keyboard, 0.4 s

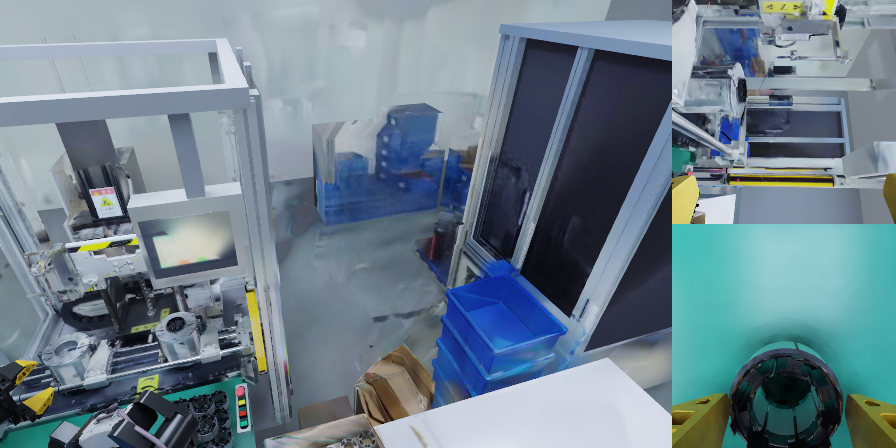R -557 1049 503, -11 95 29, 96 2 29, 59. L -724 816 591, 44 2 90, -1 -100 2, 94. Camera 1104, 0 53 85, 100 0 0

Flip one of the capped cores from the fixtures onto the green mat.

R> d1 x40
